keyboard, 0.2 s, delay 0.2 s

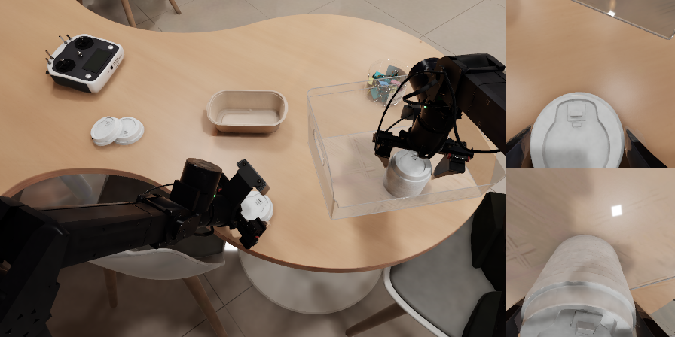R 283 633 420, 0 100 0, 96 0 -28, 87. L -35 687 367, 57 72 40, 57 0 -82, 83. Camera 699, -4 83 56, 100 5 0

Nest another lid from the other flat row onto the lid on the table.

R> r20 s5 L> r9 z5
